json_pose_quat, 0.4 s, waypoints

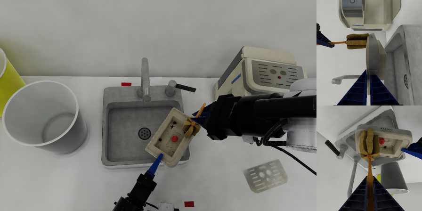R 369 30 280, 30 42 -86, -88 48 -7, 12. L 286 118 149, 81 -58 -1, -1 0 -100, 8. Camera 158 192 827, 41 -10 -91, -4 -100 9
{"right": {"position": [0.369, 0.030, 0.280], "rotation": [0.243, -0.501, 0.824, 0.105], "gripper": 0.012}, "left": {"position": [0.286, 0.118, 0.149], "rotation": [0.320, -0.324, 0.631, -0.628], "gripper": 0.008}}

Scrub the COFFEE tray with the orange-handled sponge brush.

{"right": {"position": [0.373, 0.024, 0.303], "rotation": [0.245, -0.502, 0.823, 0.103], "gripper": 0.000}, "left": {"rotation": [0.320, -0.324, 0.630, -0.629], "gripper": 0.000}}
